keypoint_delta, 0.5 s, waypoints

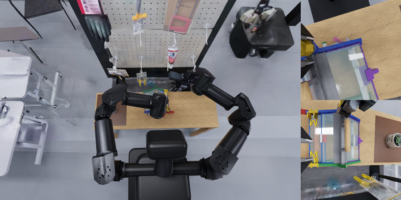R 149 1042 437, -50 87 -3, -5 0 100, 25. L 53 1116 304, -1 100 -1, 24 1 97, 33. Camera 1354, 0 95 32, 100 0 0

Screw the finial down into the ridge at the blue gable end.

R500500500500500495500500504 L500500499498501484505501513
